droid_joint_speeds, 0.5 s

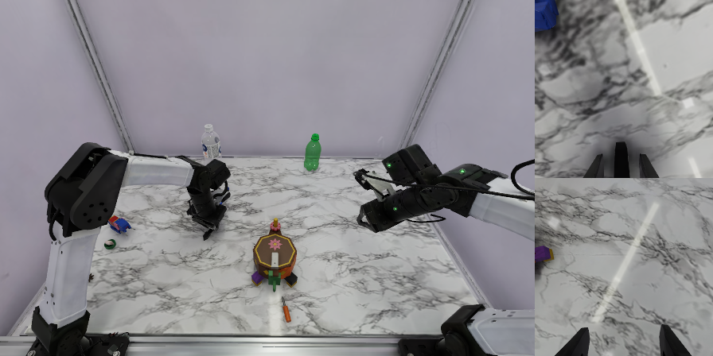R joints 30 66 56 -48 1 2, 254 -256 178, 47 24 -85, 47 -88 0, 48. L joints -33 122 85 -47 0 -9, 356 170 16, 12 -6 -99, -41 -91 1, 29. Camera -174 1 659, 77 -1 -64, 0 -100 1

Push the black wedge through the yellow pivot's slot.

[0.00, 0.00, 0.00, 0.00, 0.00, 0.00, 0.49, 0.00, 0.00, -0.01, 0.01, 0.00, 0.00, 0.98]
